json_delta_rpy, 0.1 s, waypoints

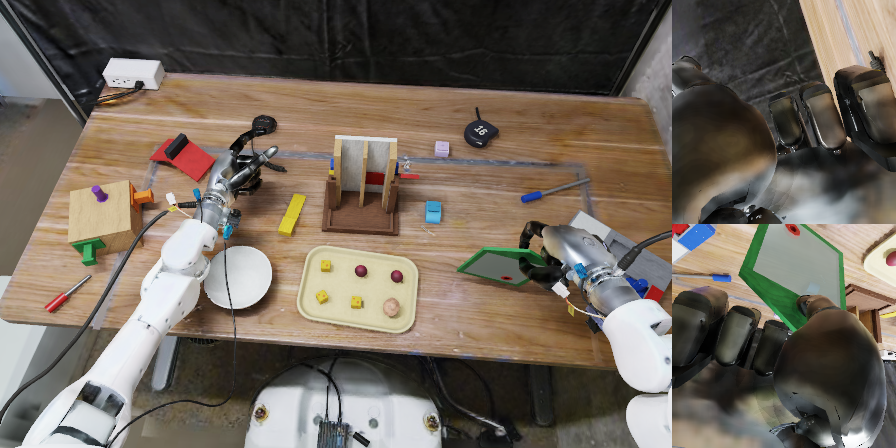R 418 -284 183, 34 43 -84, -92 34 -20, 3, tips 10 -151 235, 7 -162 236, 13 -139 144, 30 -147 139, 45 -146 122. L 663 179 157, 47 -87 16, 80 34 -49, 95, tips -53 107 239, -57 218 239, -17 145 149, 0 151 138, 18 158 128. Camera 38 19 900, 52 2 -86, 4 -100 0

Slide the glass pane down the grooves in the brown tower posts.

{"right": {"position": {"x": 2.4, "y": 2.5, "z": 4.2}, "rotation": {"roll": 0.0, "pitch": -0.2, "yaw": -0.1}, "grip": 0.00, "thumb": {"thumb_x": -0.6, "thumb_y": 1.4, "thumb_z": 1.0}, "index": {"index_x": 0.0, "index_y": -0.2, "index_z": 0.1}}}
